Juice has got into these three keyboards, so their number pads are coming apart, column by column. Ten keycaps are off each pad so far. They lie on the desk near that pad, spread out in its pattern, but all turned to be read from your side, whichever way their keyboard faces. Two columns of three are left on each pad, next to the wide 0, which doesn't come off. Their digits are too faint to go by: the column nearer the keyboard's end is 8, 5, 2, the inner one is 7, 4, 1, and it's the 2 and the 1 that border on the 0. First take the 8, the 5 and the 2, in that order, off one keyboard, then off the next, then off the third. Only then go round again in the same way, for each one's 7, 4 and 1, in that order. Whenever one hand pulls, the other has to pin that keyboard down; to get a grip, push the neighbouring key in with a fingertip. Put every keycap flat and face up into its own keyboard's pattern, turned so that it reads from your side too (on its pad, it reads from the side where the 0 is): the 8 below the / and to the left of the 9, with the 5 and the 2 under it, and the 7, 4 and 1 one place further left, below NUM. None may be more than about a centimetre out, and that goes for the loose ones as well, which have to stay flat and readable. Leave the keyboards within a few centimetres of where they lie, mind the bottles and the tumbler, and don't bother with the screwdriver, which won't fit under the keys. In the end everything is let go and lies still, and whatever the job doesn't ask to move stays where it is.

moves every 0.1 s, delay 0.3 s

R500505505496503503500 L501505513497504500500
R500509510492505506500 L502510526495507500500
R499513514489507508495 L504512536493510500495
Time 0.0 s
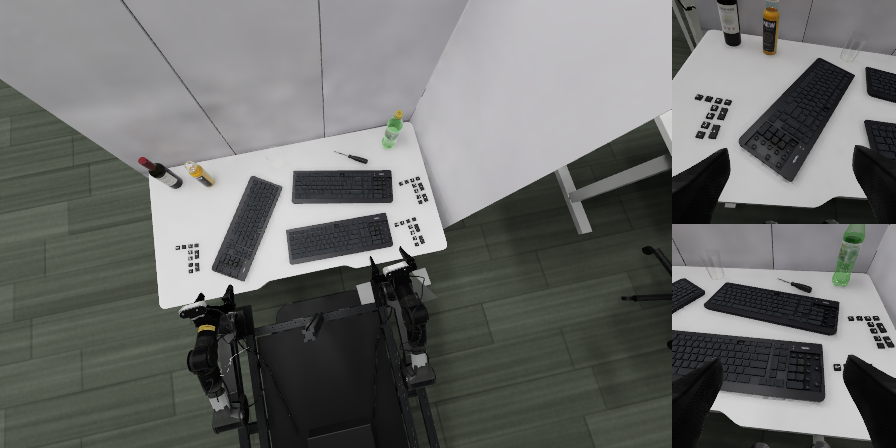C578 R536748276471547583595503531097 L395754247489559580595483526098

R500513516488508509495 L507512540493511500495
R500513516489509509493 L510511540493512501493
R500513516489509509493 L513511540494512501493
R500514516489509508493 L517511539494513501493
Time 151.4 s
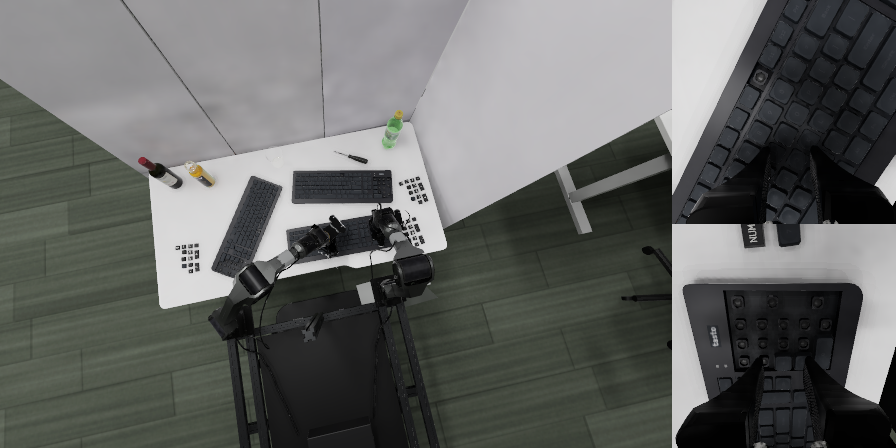C578 R539797307501600498517498401030 L488803298513599511566500425031

R495506502 L500513497
R496503501 L500513497
R496501500 L500513497
R496501499 L500513497
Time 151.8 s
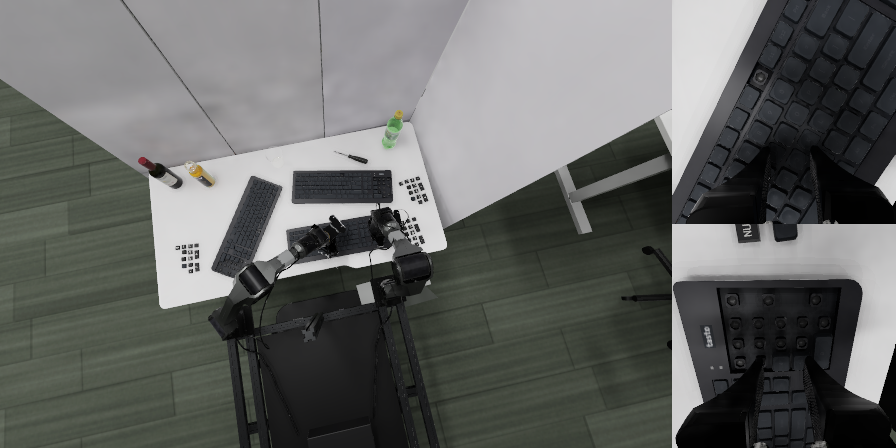C578 R538799307501600496516496401030 L488803298513599511566500425031

R496501498 L500513497
R496500499 L500513497
R497500499 L500513497
L500513497
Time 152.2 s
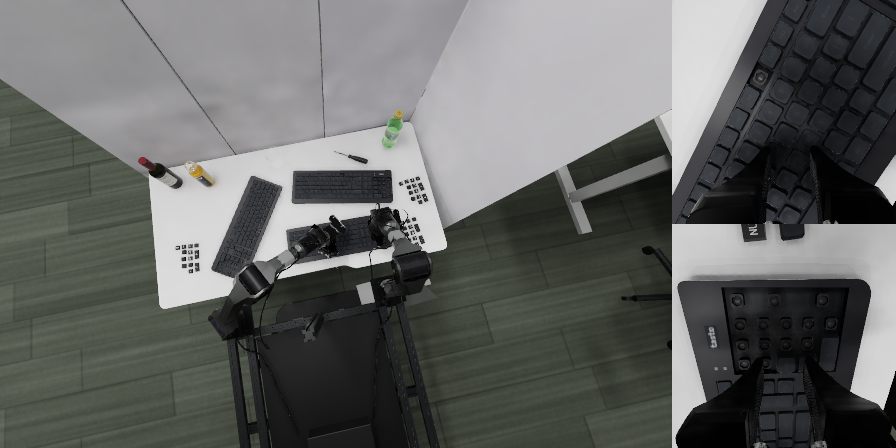C578 R538799308501600497516497401030 L488803298513599511566500425031

L500513497
L500513497
L500513497
L500513497
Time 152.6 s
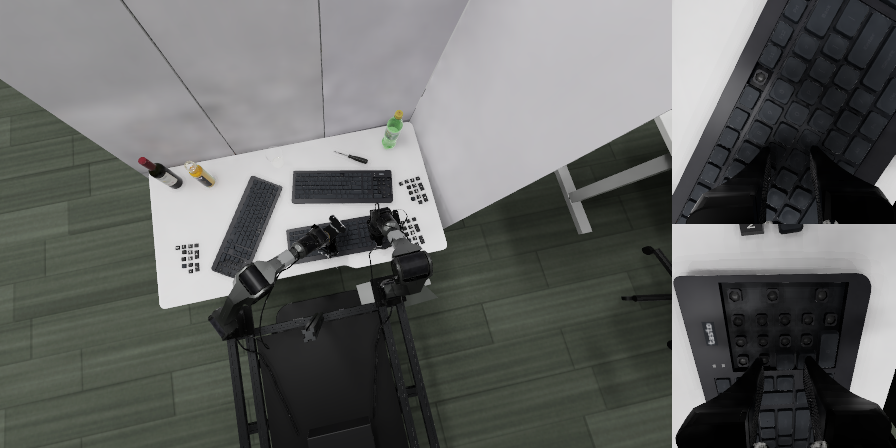C578 R537799307500600497516497401030 L488803298513599511566500425031

L500513497
L500513497
R500502500 L500513497
R499504500 L500513497
R499505500 L500513497
R499506500 L500513497
R500506500 L500513497
R500506500 L500513497
R500506499 L500513497
R501506498 L500513497
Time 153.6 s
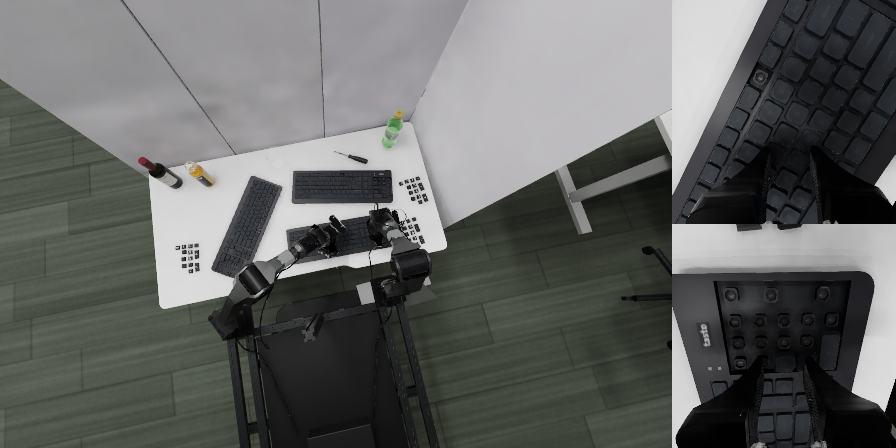C578 R537801307501600496516496401030 L488803298513599511566500425031

R501505497 L500513497
R501505496 L500513497
R501505495 L500513497
R501504496 L500513497
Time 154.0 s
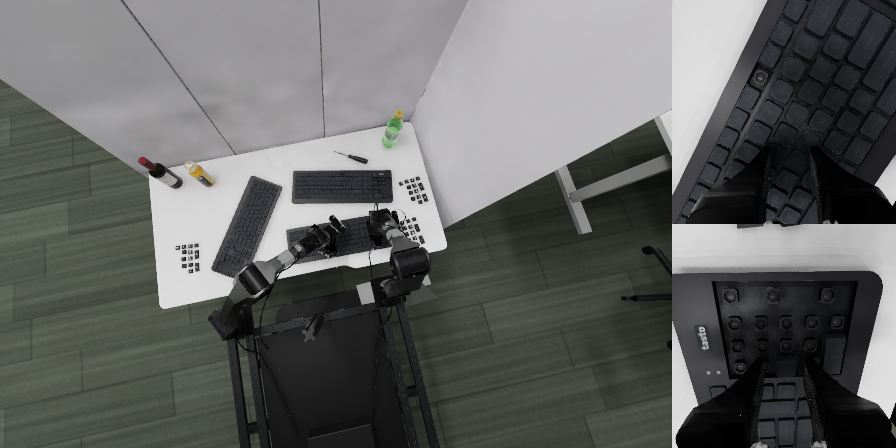C578 R537802307500600497516497401030 L488803298513599511566500425031

R501504496 L500513497
R501505496 L500513497
R501504496499500499495 L500513497
R501504496499500499495 L500513497
R501504496499500500493 L500513497
R501504497500499500493 L500513497
R500504498500499500493 L500513497
R500504499500499500493 L500513497
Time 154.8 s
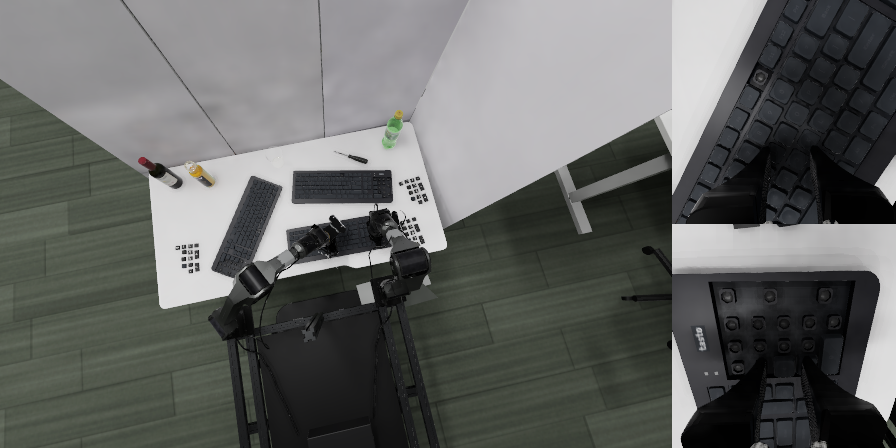C578 R537802307501600497516497401026 L488803298513599511566500425031

R500504500501499500493 L500513497
R500505500500499500493 L500513497
R500505499500499500493 L500513497
R501505498500499500494 L500513497
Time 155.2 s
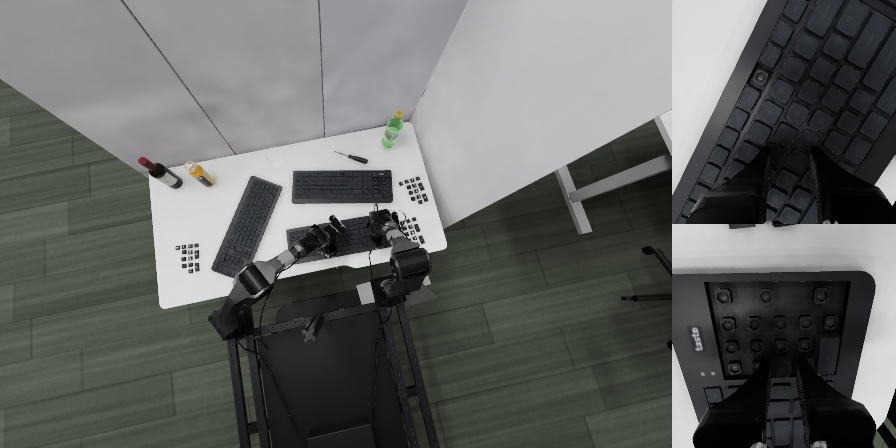C578 R537802306501600497516497401017 L488803298513599511566500425031

R501505498499500500495 L500513497
R501505498499500500495 L500513497
R500497499501500500507 L500513497
R500490499503500500500 L500513497
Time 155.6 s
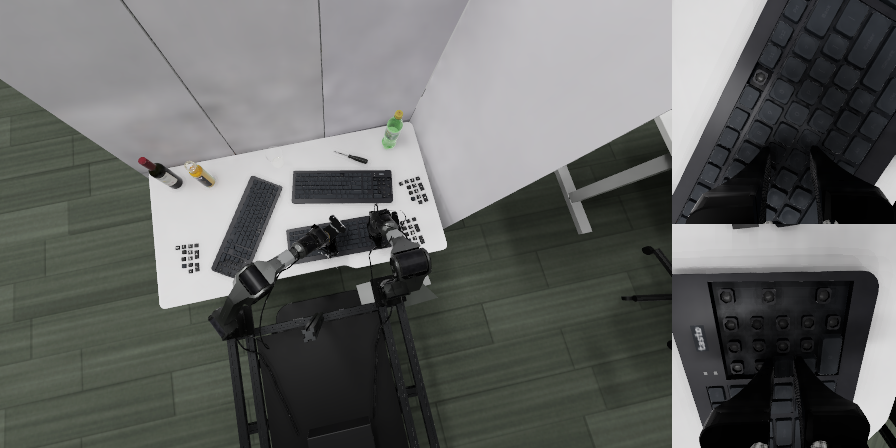C578 R537802307500600497516497401014 L488803298513599511566500425031

R500487499505499501500 L500513497
R500484500506499501500 L500513497
R500487500505499501500 L500513497
R501493499 L500513497
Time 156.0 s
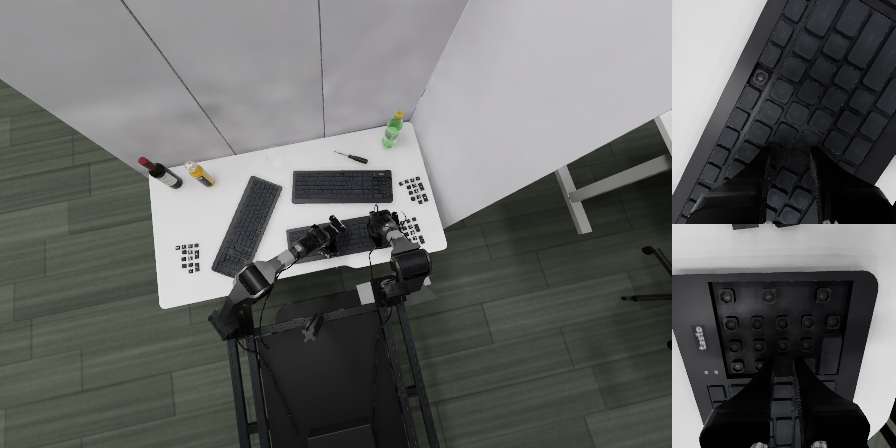C578 R537801307500600499515499401014 L488803298513599511566500425031

R501496498 L500513497
R501497499 L500513497
R501497499 L500513497
R501498499 L500513497
